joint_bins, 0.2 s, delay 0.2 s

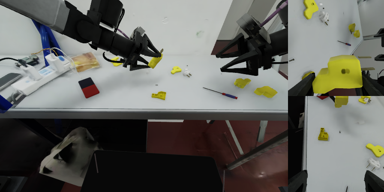R joints 7 93 55 -24 -53 -60, 324 -222 147, 18 83 -53, 98 -18 5, 68. L joints -38 119 78 5 36 -48, 365 -10 128, 15 -86 -48, -24 -50 83, 53. Camera -6 4 338, 69 3 -72, 3 -100 -2

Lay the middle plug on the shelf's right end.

139 133 112 187 129 166 197 128 132 120 162 134 109 122
